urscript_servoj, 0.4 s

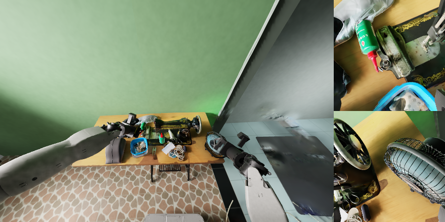R joints 21 -8 -3 136 -63 -46 -48, 446 -248 242, 79 0 -61, -32 -85 -42, 89. L joints 41 68 -66 -107 80 34 -17, 591 279 180, 58 -26 -77, -41 -91 0, 89. Torso joints -275. Base. Camera 156 61 788, 71 0 -70, 0 -100 0
servoj([0.3710, -0.1335, -0.0515, 2.3820, -1.0945, -0.8069, -0.8391]) # right
rq_move(2) # right
servoj([0.7201, 1.1863, -1.1461, -1.8732, 1.3962, 0.5850, -0.2961]) # left
rq_move(3) # left
set_torso([-0.275])
set_base([0.000, 0.000, 0.0000])

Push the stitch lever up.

servoj([0.3722, -0.1334, -0.0456, 2.3762, -1.0841, -0.7735, -0.8110]) # right
rq_move(116) # right
servoj([0.7202, 1.1812, -1.1452, -1.8674, 1.4287, 0.5983, -0.3378]) # left
rq_move(117) # left
set_base([0.001, 0.000, 0.0000])
